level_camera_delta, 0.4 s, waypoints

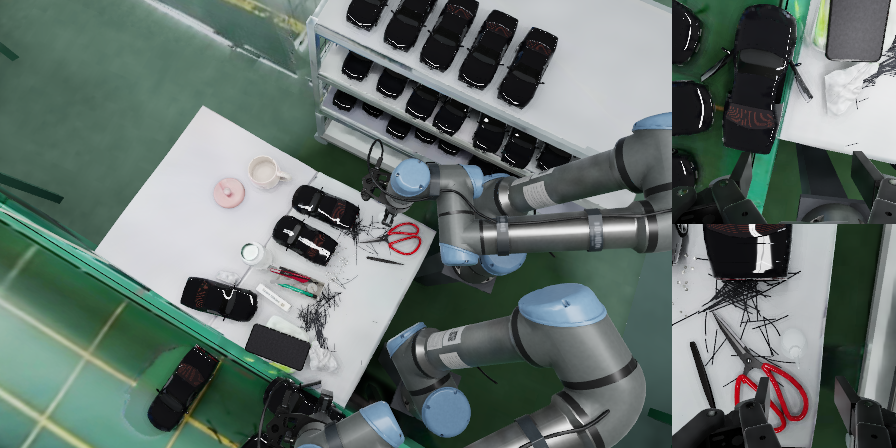R 162 1078 252, 0 100 1, 39 -1 92, 50. L -34 979 -267, 0 100 0, 28 0 96, 74. Camera 1212, 0 98 19, 100 0 0

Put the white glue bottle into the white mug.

R495509501500500500487 L500500500500500500501
